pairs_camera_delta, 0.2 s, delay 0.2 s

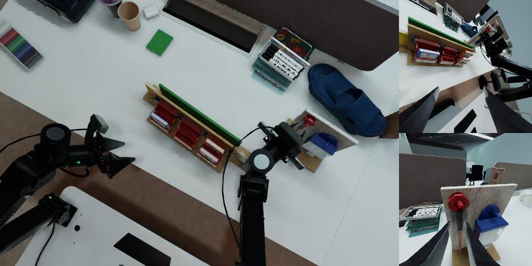R 282 -12 940, 76 -61 22, 65 74 -18, 26. L -198 51 886, 86 -6 51, 49 42 -76, 82. Camera 1126, 0 -20 -98

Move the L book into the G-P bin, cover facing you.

R: position x=-24 y=+22 z=-12 rotation rx=+0.8 ry=+0.5 rz=+0.6 grip=-1 | L: position x=+61 y=-2 z=+22 rotation rx=+7.5 ry=-9.7 rz=-2.9 grip=+2
